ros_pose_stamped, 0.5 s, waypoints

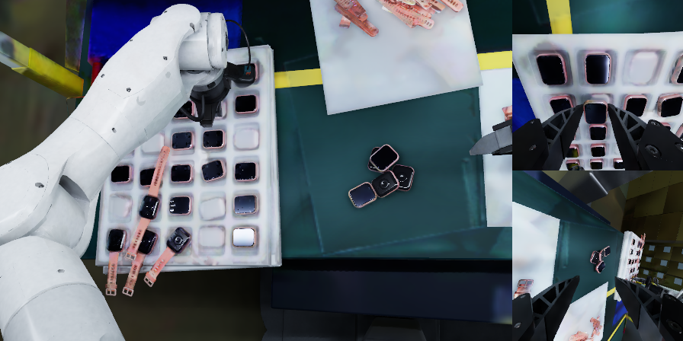R 339 -134 132, -14 71 -69, -17 66 73, 55. L 450 326 66, -1 21 -98, -100 -5 0, 36. Camera 155 -8 893, 18 28 -94, 5 -96 -27
right_pose: {position: {x: 0.3390, y: -0.1340, z: 0.1315}, orientation: {x: 0.109, y: -0.912, z: -0.395, w: 0.030}}
right_gripper: {position: 0.0548}
left_pose: {position: {x: 0.4501, y: 0.3261, z: 0.0665}, orientation: {x: -0.719, y: 0.687, z: 0.077, w: 0.071}}
left_gripper: {position: 0.0360}

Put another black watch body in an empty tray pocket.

right_pose: {position: {x: 0.3393, y: -0.1339, z: 0.1317}, orientation: {x: 0.109, y: -0.912, z: -0.395, w: 0.030}}
right_gripper: {position: 0.0543}
left_pose: {position: {x: 0.4485, y: 0.3267, z: 0.0535}, orientation: {x: -0.718, y: 0.688, z: 0.079, w: 0.074}}
left_gripper: {position: 0.0494}
